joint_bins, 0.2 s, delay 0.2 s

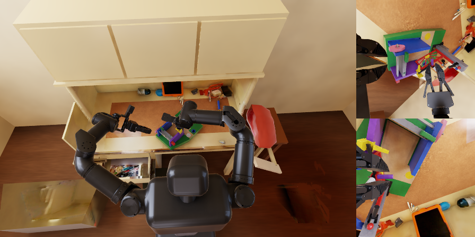R joints 69 -166 -73 -90 -102 64 -27, 550 2 137, 56 5 -83, 79 -36 50, 20. L joints 59 128 39 -83 98 27 -58, 483 210 143, -3 -82 -57, -72 -38 58, 17. Camera -165 36 1249, 55 -2 -83, -5 -100 -1

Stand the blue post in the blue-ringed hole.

123 130 125 123 119 131 123 54 128 128 128 128 128 128 128 47
